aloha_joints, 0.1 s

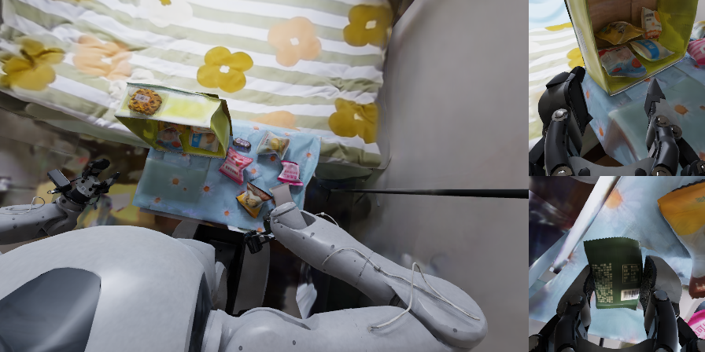R joints -6 -16 -38 -129 -82 -44 32, 157 -246 65, -11 13 -99, 79 61 -1, 48. L joints 84 -17 -10 -84 35 4 80, 239 350 147, 84 -54 1, -54 -84 1, 55. Camera 215 -202 868, 14 3 -99, 19 -98 0
[1.464, -0.300, -0.177, -1.463, 0.615, 0.077, 1.398, 0.46, -0.113, -0.276, -0.659, -2.249, -1.428, -0.770, 0.552, 0.40]

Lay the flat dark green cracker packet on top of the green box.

[1.464, -0.300, -0.177, -1.463, 0.615, 0.077, 1.398, 0.46, -0.049, -0.299, -0.595, -2.291, -1.226, -0.816, 0.669, 0.36]
